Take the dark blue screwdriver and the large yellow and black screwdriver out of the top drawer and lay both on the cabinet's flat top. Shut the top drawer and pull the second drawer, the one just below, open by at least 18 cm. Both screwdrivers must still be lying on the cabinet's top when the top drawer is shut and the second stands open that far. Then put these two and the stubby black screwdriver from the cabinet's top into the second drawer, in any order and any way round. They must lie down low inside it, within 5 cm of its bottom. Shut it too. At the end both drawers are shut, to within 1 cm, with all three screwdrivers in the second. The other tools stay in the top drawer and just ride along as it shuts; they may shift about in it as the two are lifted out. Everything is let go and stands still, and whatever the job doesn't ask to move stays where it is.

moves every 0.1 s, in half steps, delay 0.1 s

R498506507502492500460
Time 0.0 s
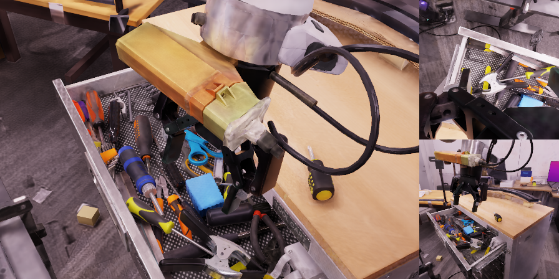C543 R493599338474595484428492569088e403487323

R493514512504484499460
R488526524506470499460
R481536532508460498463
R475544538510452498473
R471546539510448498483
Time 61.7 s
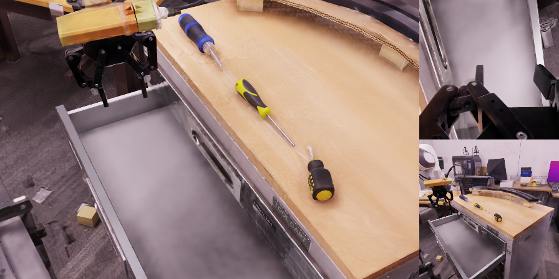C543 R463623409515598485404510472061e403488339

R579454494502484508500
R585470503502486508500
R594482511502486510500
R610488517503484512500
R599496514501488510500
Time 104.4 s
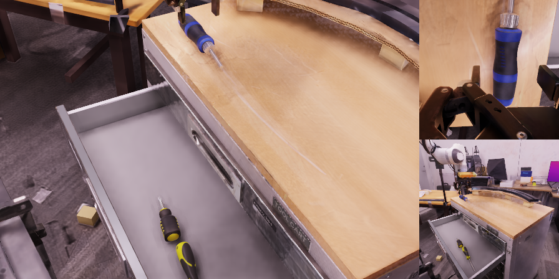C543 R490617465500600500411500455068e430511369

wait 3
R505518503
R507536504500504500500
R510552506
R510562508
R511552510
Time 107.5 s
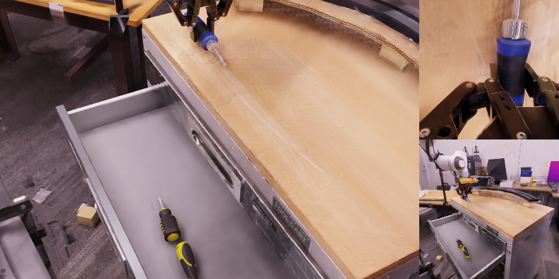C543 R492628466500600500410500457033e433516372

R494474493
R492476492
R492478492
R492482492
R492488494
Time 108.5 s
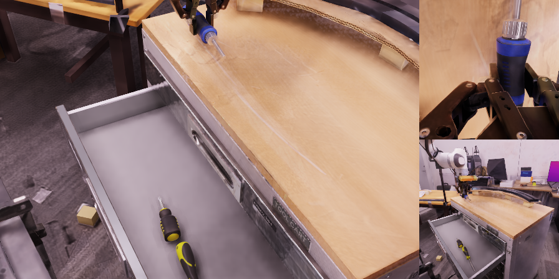C543 R492624465500600499410499457033e432515371

hold
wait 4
R501500504
R501502504
hold
hold
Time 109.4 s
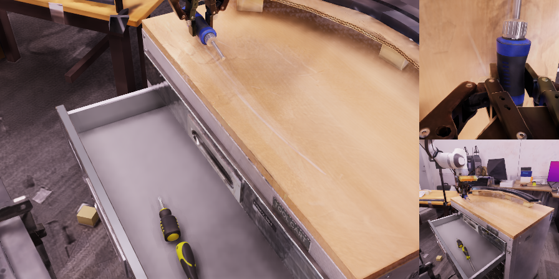C543 R491624465500600499410499457033e432514371

hold
hold
R492478494
R482456488500504500490
R457454470
R434458453500506500490
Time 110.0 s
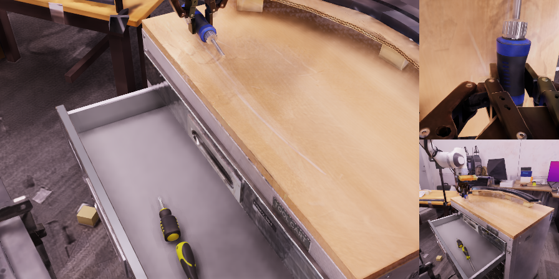C543 R491622465500600500410500457033e431513370

R418468439499508502490
R433480449500510502490
R431488448500512502490
R428494446502512501490
R419496442502512501490
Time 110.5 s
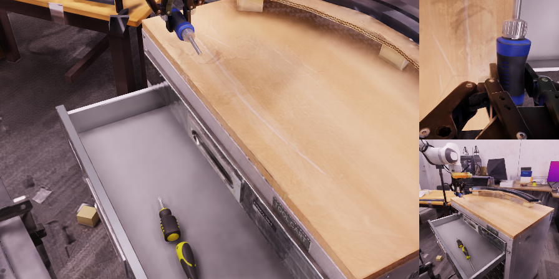C543 R480618457501600499410500457033e424503363

R432494452502512501490
R429494450502512501490
R427496449502512501490
R420500446503514503490
R435498457502512501490
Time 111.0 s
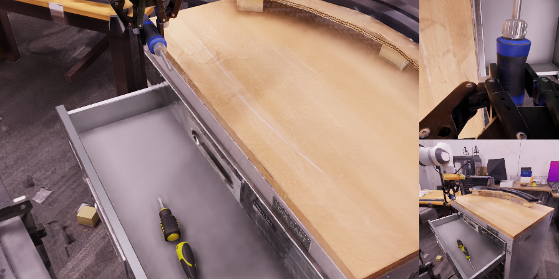C543 R468619447501600498409500459033e417497356

R441514462502512501490
R445532464504514501490
R443548463504514501490
R456538474502514501490
R469548485502512501490
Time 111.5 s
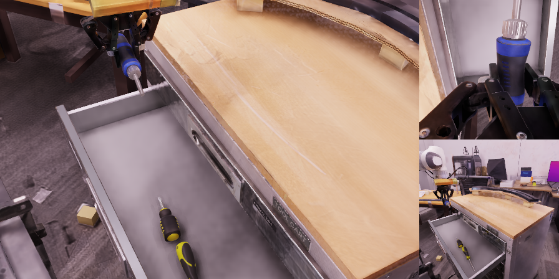C543 R457626438501600498408500462032e412494352

R484556496504512501490
R492572500504512501490
R497564505502512501490
R504574507500512500490
R511580512500510500490
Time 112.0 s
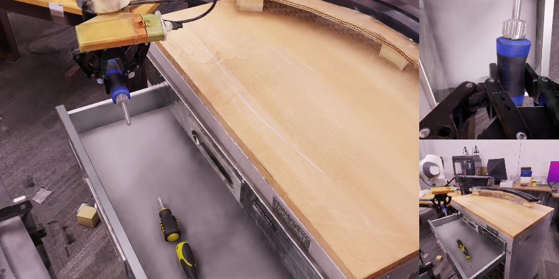C543 R453639433499600500406499465032e415496355

R516592512500510498490
R514576513500508498490
R512582515500508498490
R513586519500506498490
R516594521500506498490
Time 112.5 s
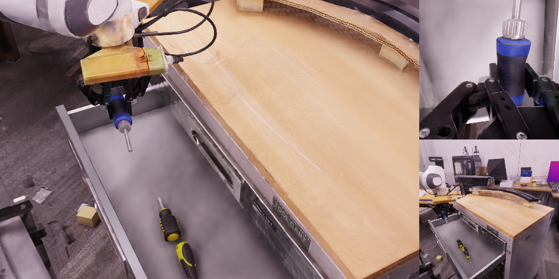C543 R453652432499600500406499467032e421501361

R516580523500506498490
R518584522500506498490
R521584524499506496490
R521584524497506497490
R518568522497506497490
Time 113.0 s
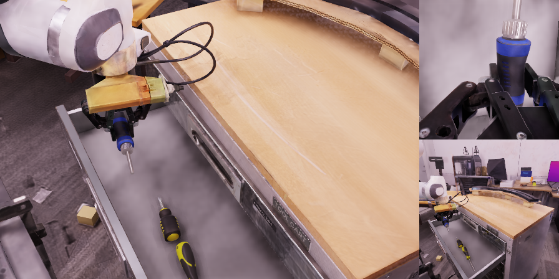C543 R452666432498600501406499467032e426509369

R518560522497506497490
R520552522499506496490
R521548519499506494490
R521540517499506494490
R519536518497504495490
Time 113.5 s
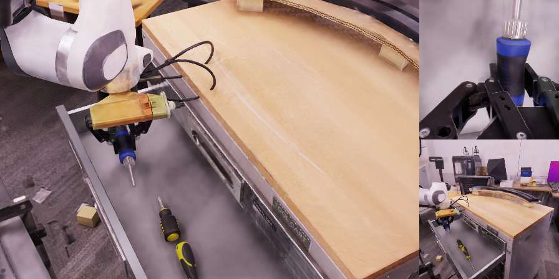C543 R452675433498600501405498468032e430515374

R519534516497504497490
R519528516497504497490
R520526515499506496490
R520524513499506496490
R520520513499506494524
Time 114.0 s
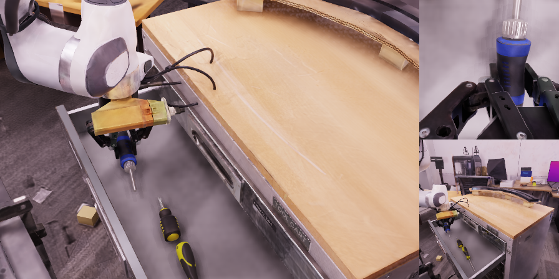C543 R452678433498600501405498467032e431518376

R519518512497504495524
R520516513497504495524
R518514512497504497516
R517514510497506497507
R517516510497506497500
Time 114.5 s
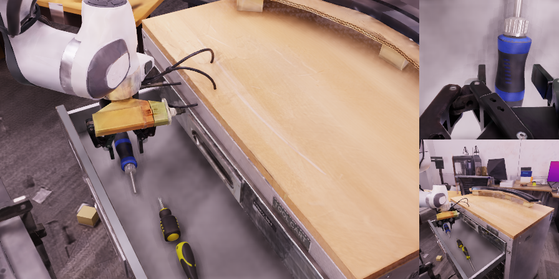C543 R453679434498600501405499468057e431519377

R515514509497504497500
R508512506
R503508503
R500502500
R501498496
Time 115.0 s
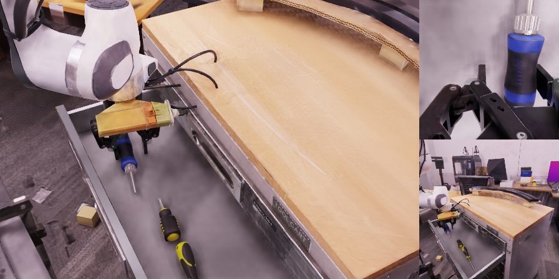C543 R454681435500600501405500469057e431521379

R501496496
R496494493
R489494490
R489494490
R489494490
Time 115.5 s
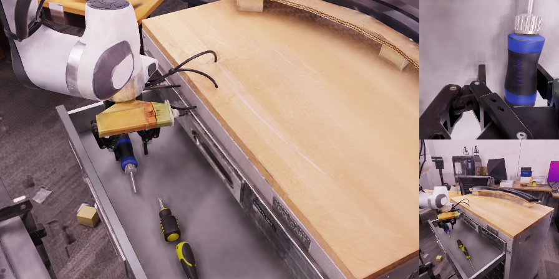C543 R454681435500600500405500470057e431521379

R491494490
R492494492
R494494491
R495492495
R498492499
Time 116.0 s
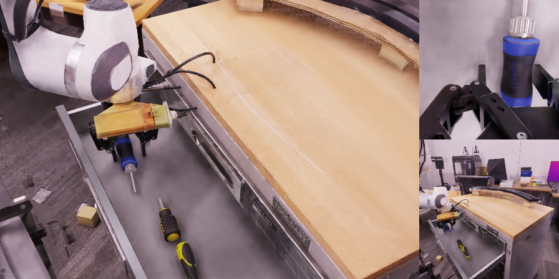C543 R453682434500600499405500469057e430521379

R500492500
R500494502
hold
hold
hold
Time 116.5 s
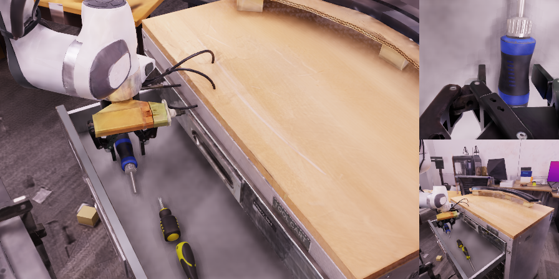C543 R453680434500600500405500469057e429519378

hold
R500476500497504497500
R498450500494506493500
R498404499489510488500
R496366493482514486500
R472356470477520481500
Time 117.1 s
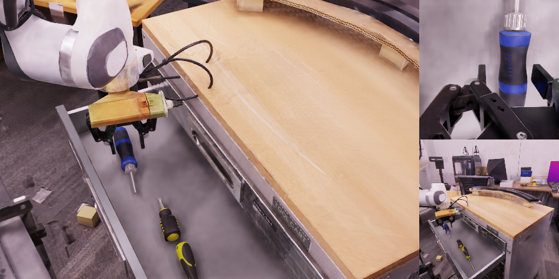C543 R453674435503600497404502473057e425516377

R447360448474522478500
R428406428479520481460
R417448420481516484460
R423482417484514488460
R446496433487512491460
